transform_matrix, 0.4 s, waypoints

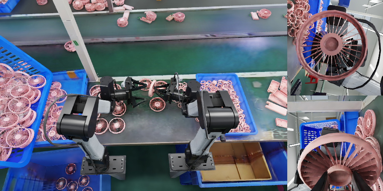R 327 -61 141, 39 92 -6, -1 -5 -100, 26. L 304 3 153, 11 -99 -7, 20 -5 98, 97. Camera -119 3 825, 52 0 -86, -3 -100 -2
right matrix: 0.921 -0.013 0.390 0.327 -0.391 -0.054 0.919 -0.061 0.009 -0.998 -0.055 0.141; gripper: 0.026
left matrix: 0.974 0.198 0.112 0.304 0.124 -0.049 -0.991 0.003 -0.190 0.979 -0.072 0.153; gripper: 0.097

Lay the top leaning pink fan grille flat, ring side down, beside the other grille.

right matrix: 0.928 0.050 0.369 0.325 -0.366 -0.055 0.929 -0.063 0.067 -0.997 -0.033 0.152; gripper: 0.020
left matrix: 0.975 0.193 0.109 0.303 0.120 -0.046 -0.992 0.003 -0.186 0.980 -0.068 0.155; gripper: 0.098
